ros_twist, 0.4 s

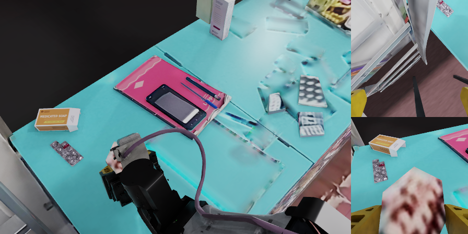R 411 53 100, 81 43 -40, 45 -89 -6, 61. L 273 351 307, 43 -1 -90, -1 -100 1, 94. Camera 68 -33 698, 61 -4 -79, -7 -100 0

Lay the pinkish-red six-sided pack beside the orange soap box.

right_twist: {linear: {x: 0.133, y: 0.072, z: 0.004}, angular: {x: -0.05, y: 0.00, z: 0.15}}
right_gripper: {position: 0.054}
left_twist: {linear: {x: 0.000, y: 0.000, z: 0.000}, angular: {x: 0.00, y: 0.00, z: 0.00}}
left_gripper: {position: 0.094}
